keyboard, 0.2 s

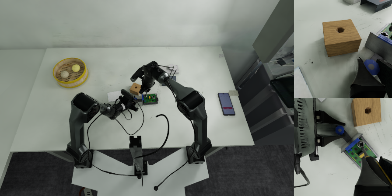R 11 849 545, -7 99 11, 56 -5 83, 23. L -63 953 531, 54 52 67, 78 0 -63, 24. Camera 972, 1 87 50, 100 -1 0

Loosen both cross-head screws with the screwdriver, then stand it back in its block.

R> d1 f5 s1 x23 L> x24
